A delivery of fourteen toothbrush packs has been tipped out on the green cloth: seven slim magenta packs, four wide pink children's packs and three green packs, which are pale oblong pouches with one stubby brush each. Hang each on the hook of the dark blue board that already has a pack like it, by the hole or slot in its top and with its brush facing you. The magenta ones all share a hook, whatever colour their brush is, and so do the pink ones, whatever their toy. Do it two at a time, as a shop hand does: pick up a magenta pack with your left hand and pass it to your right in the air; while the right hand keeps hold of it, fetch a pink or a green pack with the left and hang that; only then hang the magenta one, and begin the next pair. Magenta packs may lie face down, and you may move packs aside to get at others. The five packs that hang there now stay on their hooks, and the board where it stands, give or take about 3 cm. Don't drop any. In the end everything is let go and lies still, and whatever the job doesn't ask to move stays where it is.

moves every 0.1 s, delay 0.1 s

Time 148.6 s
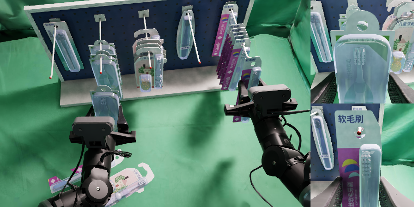C561 R554662357490523597599500511040 L467663341493521597600501507059

L497500518498495500490
L499500519
L500499514
L503498508
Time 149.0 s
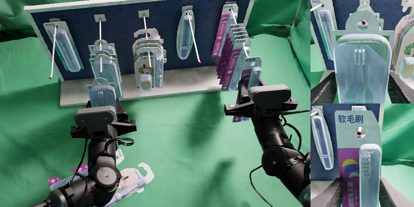C561 R554662357490523597599500511040 L465664345487523596599502513059

L504497505
L504496504
L504496504
L503495504
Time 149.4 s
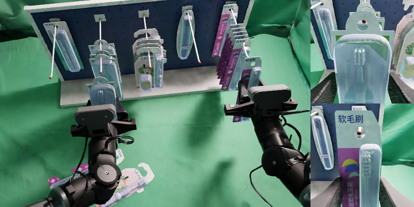C561 R554662357490523597599500511040 L466664346488524596599502512059

L503496503
L502498502
hold
L500500501500500500488
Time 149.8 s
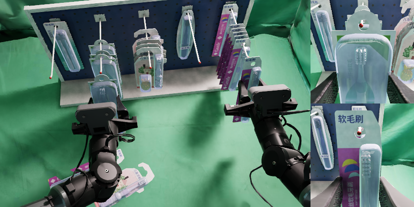C561 R554662357490523597599500511040 L466663346489523597599501511056

L499499500500500500488
L500499500500500500488
L498503506
L497507512
L497508515
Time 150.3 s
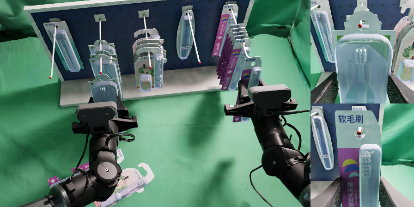C561 R554662357490523597599500511040 L466664348489523597599502511056

L497507516
L498506517
L500506517
L499506520502500498490
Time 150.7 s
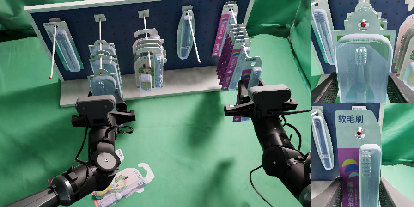C561 R554662357490523597599500511040 L464667354488523597599503511056

L499505522504499499490
L498504526508499499490
L498502529511500499490
L498500527511500499490
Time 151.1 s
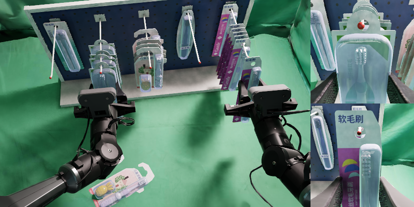C561 R554662357490523597599500511040 L464669362488517598599502511056

L497499523510500499490
L497499514506499499490
L496499506504498499490
L496499502502498499490
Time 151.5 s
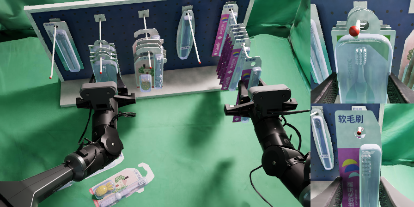C561 R554662357490523597599500511040 L464669368490510599600502510056

L496499500
L496499500
L496499500
L496499500
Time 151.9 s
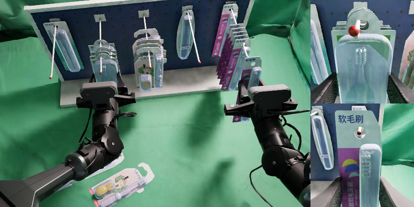C561 R554662357490523597599500511040 L464669368490510599599501510056

L497499500
L498499499
L499500499
hold
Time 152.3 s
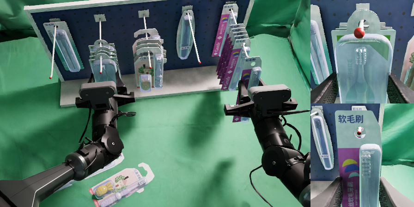C561 R554662357490523597599500511040 L463669368489509599599501511056

hold
hold
L500501499500500500528
L500501500500500500528
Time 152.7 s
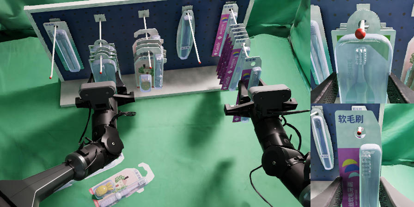C561 R554662357490523597599500511040 L463669368488508599599501512065

L500501500500500500518
hold
hold
hold
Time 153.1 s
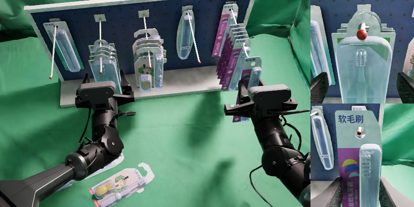C561 R554662357490523597599500511040 L463669368488508599599500512082

hold
L502501486
L503500473
R499503506 L502500467498504502500
R498506512 L500499468496507502500
R498506517 L495506471490516507500
